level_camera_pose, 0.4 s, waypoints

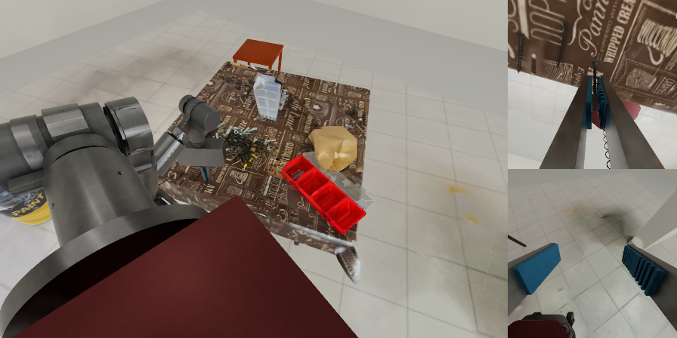R 660 655 -56, 59 68 43, 59 0 -81, 74. L -160 681 491, 0 100 0, 100 0 -5, 6. Base. Head 52 53. Camera 747, 0 79 61, 100 0 0
R665664236559568543559500419074 L460670373500600500600500495006 B500500500 E500500

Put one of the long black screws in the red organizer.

L483660372501600501596499471000
